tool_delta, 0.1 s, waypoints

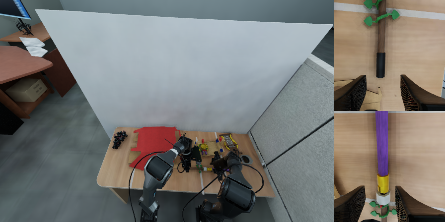R 318 870 335, -15 97 17, -5 16 -99, 40. L 146 861 348, 12 98 -15, 0 -15 -99, 46. Camera 924, 2 72 69, 100 -3 0

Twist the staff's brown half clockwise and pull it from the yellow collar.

R500500500500500501499 L511491507498500504499
